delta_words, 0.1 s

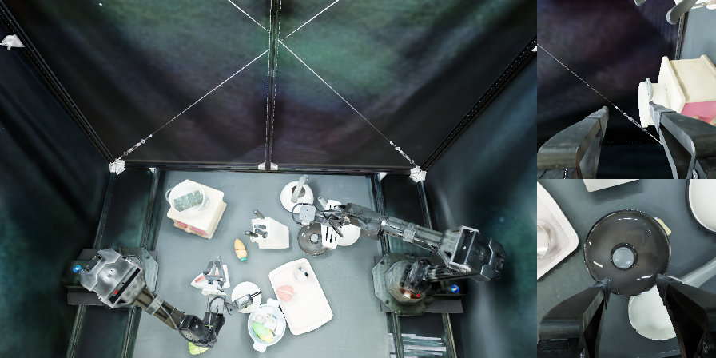R 199 1113 353, -23 97 6, 21 -2 98, 42. L -130 1014 243, 9 1 100, 2 100 -1, 40. Camera 1227, 2 90 44, 100 -2 0

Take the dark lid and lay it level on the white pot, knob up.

R left 6 down 14 near 9 tipaway 5 ccw 1 tipright 4 close 4 L right 0 close 1
